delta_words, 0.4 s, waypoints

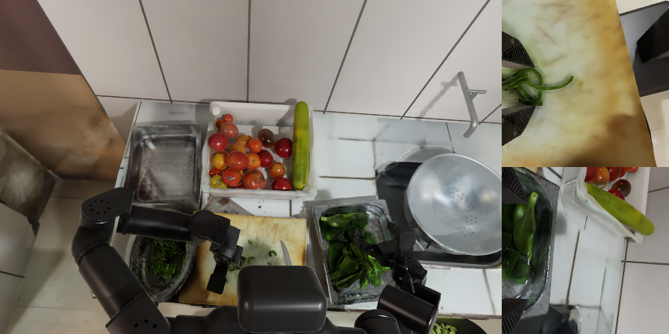R 409 1036 349, -15 56 82, 98 -2 19, 103. L -52 1162 249, 0 100 0, -96 0 28, 46. Camera 1186, 1 88 48, 100 -2 0

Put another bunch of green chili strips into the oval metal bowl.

L right 1 up 60 away 1 tipaway 0 close 1
